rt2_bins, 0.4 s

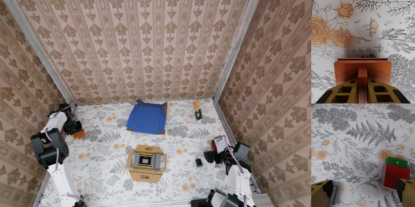R 249 -374 107, 72 17 -68, 26 -97 3, 80. L 462 458 52, 15 6 -99, 35 -94 -1, 9. Camera -89 -35 896, 67 -4 -74, -7 -100 -1

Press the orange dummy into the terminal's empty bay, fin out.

0 119 158 135 131 126 157 36 112 93 137 130 132 118 255
